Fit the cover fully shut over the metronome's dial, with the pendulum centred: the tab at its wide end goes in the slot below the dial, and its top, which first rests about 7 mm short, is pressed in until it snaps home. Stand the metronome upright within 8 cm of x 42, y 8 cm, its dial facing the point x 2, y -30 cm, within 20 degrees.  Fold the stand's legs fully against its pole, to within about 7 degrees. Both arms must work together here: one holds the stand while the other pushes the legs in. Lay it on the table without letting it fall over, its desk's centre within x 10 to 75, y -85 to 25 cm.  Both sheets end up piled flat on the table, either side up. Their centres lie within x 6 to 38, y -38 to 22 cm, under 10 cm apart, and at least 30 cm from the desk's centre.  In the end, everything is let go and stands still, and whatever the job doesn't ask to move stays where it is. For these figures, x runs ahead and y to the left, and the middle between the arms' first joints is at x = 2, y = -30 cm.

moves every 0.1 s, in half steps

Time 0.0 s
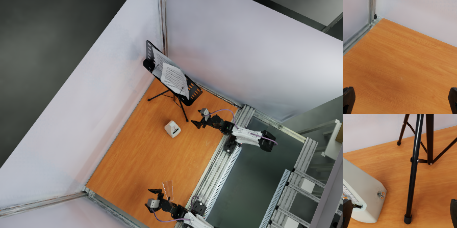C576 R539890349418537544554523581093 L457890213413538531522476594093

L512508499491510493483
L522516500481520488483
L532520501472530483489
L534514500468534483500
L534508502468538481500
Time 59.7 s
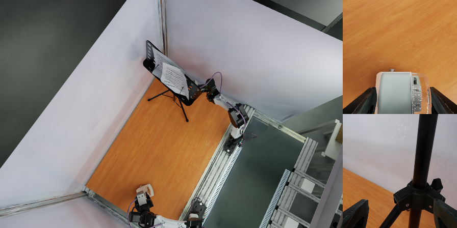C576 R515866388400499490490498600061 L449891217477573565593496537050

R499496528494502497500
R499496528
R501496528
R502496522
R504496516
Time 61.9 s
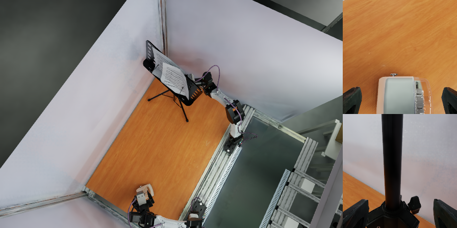C576 R508861396401499486486498599061 L448890218476571567594498535080

R423498474494486497500 L507510493493496495500
R431504475494492497500 L507510491493496495500
R444508482494496497500 L507510491495496494500
R448506487 L507510491495496494500
R463506496 L513490474495498494500
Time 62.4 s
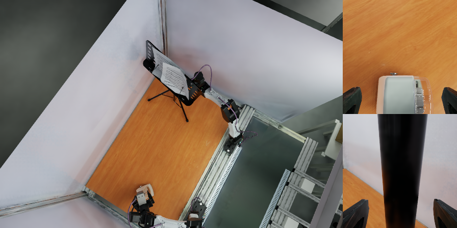C576 R496861391402499479479499598061 L448890218477571566593498536080

R478506498 L520472462496498496500
R490506501 L522458456
R494504503 L514460464
R494502501 L515464472
R494502501 L516474478
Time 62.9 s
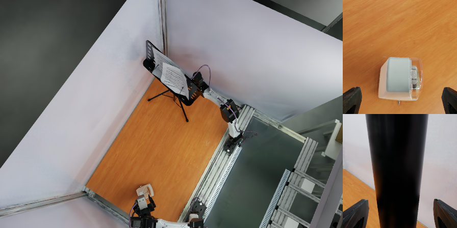C576 R494861391402500480480500598061 L451884212476573564593498537080

R494502501 L514476476
R496502498 L512474477
R496500496 L512476483
R498500498 L511476489504504500500
L511474491506504501500
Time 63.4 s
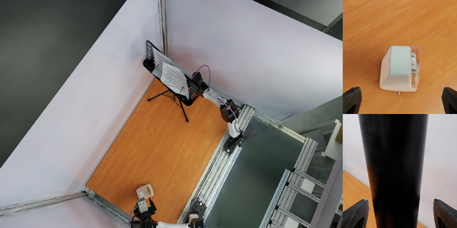C576 R494861391402500481481501598061 L452882208477574563593497538080

L509474491506504501500
L509476491506504501500
L508478495506504501500
L506482499506504501500
L504486504506504501500
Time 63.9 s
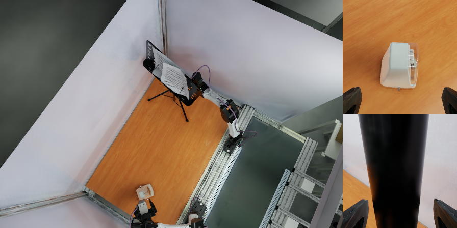C576 R494861391402500481481501598061 L453880206477575562593497537080

L502488504506504501500
L500488504506502501500
L500488504508502503500
L500490502506502501500
L500492502
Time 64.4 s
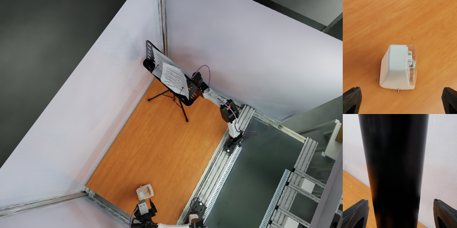C576 R494861391402500481481501598061 L453879206477573564593497536080

L500496502
hold
hold
hold
hold
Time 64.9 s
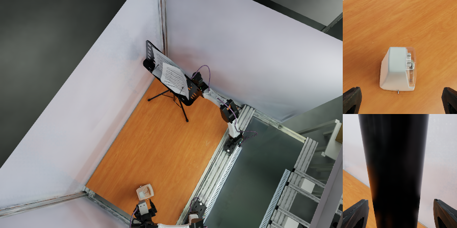C576 R494861391402500481481501598061 L453878206477572565593497536080

R500500498500500500460
R500500498500500500460
R500500500502500500460
R500500500502500500478
R500502502500502500485
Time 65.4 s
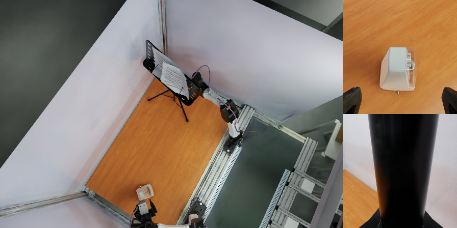C576 R494861391402500480480501598017 L453878206477572565593497536080

R500502502500502500485
R500502502500502500485
R500478502
R500454502
R500432502
R502412500
R506394495
R507376491509498507490
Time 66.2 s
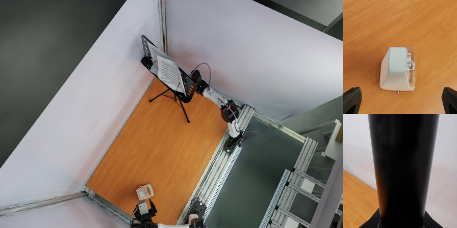C576 R492858392402505481481508598017 L453878206477572565593497536080

R507382489513498511490
R507396491513500513490
R507418493513502513490
R508428495514502515490
R507428493514502515490
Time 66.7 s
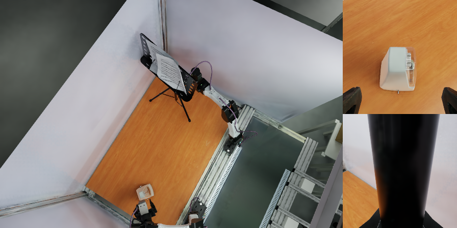C576 R493853392402505479480507598017 L453878206477572565593497536080

R507428493512502515490
R507428493512502515490
R507432493511502513490
R507440493513502513490
R509450491513502511490
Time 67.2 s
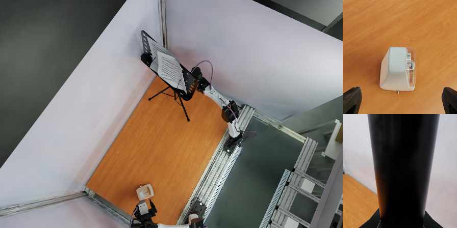C576 R492849393402503481481507598017 L453878206477572565593497536080

R509460491511500509490
R509466487511498507490
R508472485511496507490
R507482487509496505490
R503494492506496503490
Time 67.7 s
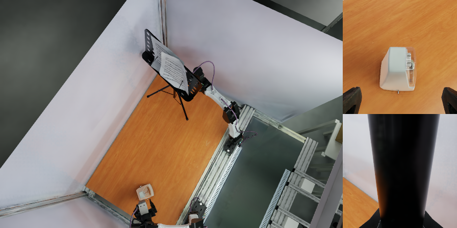C576 R494843392402500483483501598017 L453878206477572565593497536080

R500508496
R498520500
R496524502495498494490
R496524504493500495490
R496524504493500495490
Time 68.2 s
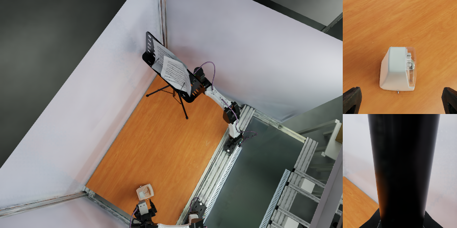C576 R494841391402499480480498598017 L453878206477573565593497536080

R497524506493500495490
R497524506493500495490
R496522504493500495490
R494522505493500495490
R496520504496500496490
R496518504
R496514504
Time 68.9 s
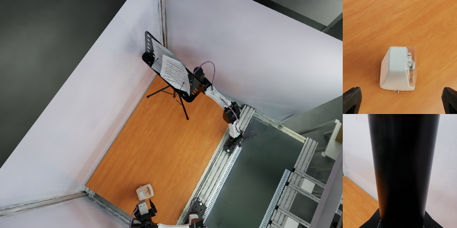C576 R494843391402500480480500598017 L453878206477573565593497536080

R496512504
R496510504
R496510504
R496508504
R498504502
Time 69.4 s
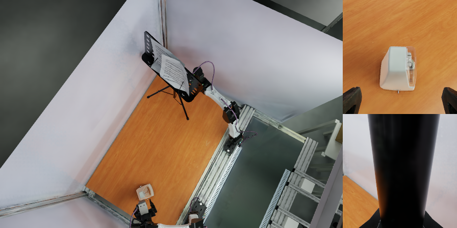C576 R493845391402501480480501598017 L453878206477573565593497536080

hold
R500494498
R502494498
R502494500
R507494471502506502490
R512494440502510502490
R513488434502510500490
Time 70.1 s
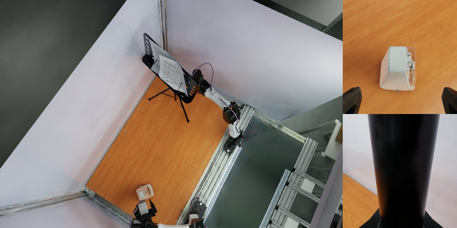C576 R494853389402504483483507598017 L453878206477573565593497536080

R517454414507510505490
R522418407516510514490
R530410418520512516490
R530408416520512518490
R526416419520514518490
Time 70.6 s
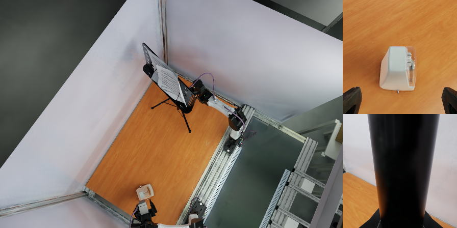C576 R496852374401507488489508599017 L453878206477573565593497536080

R523434433516512516490
R523444429514514515490
R520446425514514515490
R522446439514516515490
R523440431514516515490
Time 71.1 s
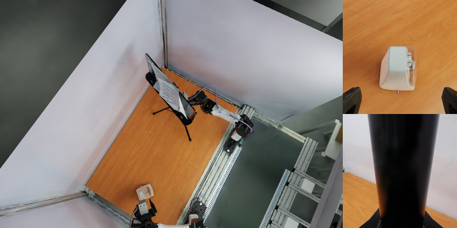C576 R498853359401508493494507600017 L453878206477573565593497536080

R525434427514516517490
R524440441512516517490
R523442435512516515490
R523446433512518515490
R523452447509518513490
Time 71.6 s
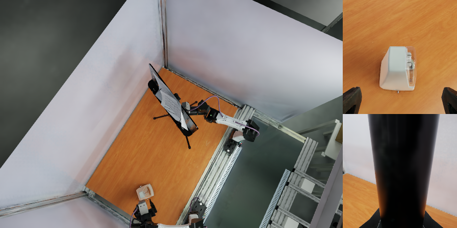C576 R500851344400507500500504600017 L453878206477573565593497536080

R524454439507518513490
R524452437507518513490
R523454451507520513490
R524454445507520513490
R524452443508520515490
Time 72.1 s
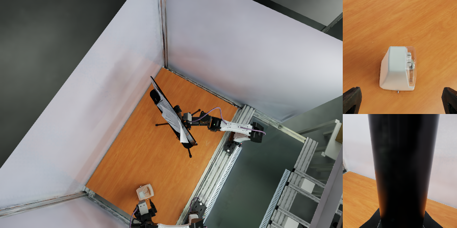C576 R503851329401509504505502600017 L453878206477573565593497536080

R523452455506520517490
R525452449506520517490
R525448447506522517490
R524446461504522518490
R525446453504522518490
